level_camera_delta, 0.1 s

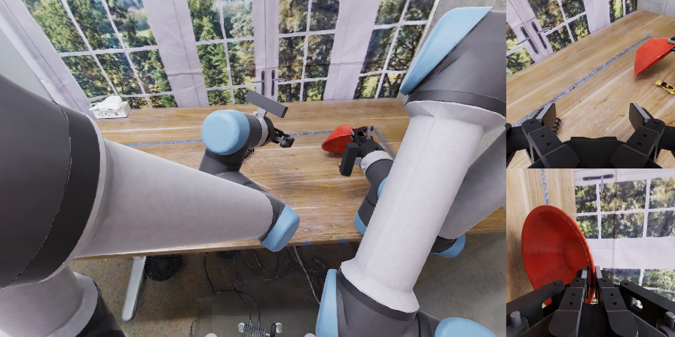R 320 472 600, 1 18 98, 1 -98 18, 7. L 53 406 538, 37 56 74, 83 16 -53, 85. Camera 623, -1 72 69, 100 1 0

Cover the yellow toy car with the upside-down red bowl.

R502501502500500499493 L497497498495497500501
